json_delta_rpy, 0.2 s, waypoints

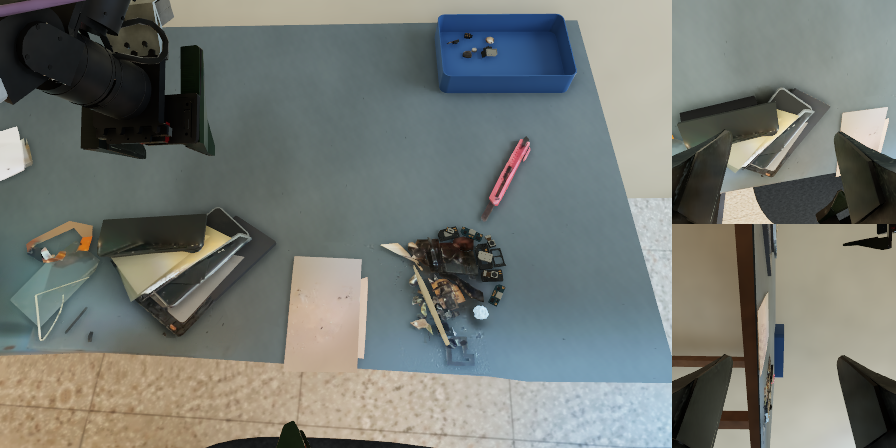R 46 81 31, 91 42 0, -1 2 100, 86. L 355 218 156, 40 -22 -89, -11 -97 20, 86. Camera -17 21 674, 46 2 -89, 0 -100 -2

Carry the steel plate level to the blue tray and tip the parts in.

{"done": true}
